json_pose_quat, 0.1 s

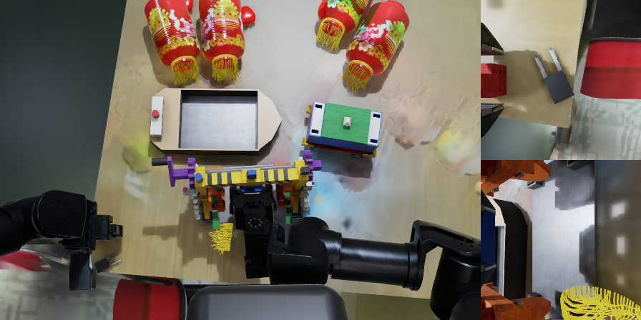R 353 -3 113, 67 4 -74, -6 100 0, 50. L 260 338 22, 0 0 -100, -2 100 0, 53. Camera 155 20 1162, 24 0 -97, 0 -100 0
{"right": {"position": [0.353, -0.003, 0.113], "rotation": [0.361, -0.028, 0.932, 0.013], "gripper": 0.050}, "left": {"position": [0.260, 0.338, 0.022], "rotation": [0.000, 0.012, -1.000, 0.000], "gripper": 0.053}}

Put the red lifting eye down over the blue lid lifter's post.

{"right": {"rotation": [0.362, -0.028, 0.932, 0.013], "gripper": 0.007}, "left": {"position": [0.259, 0.339, 0.019], "gripper": 0.013}}
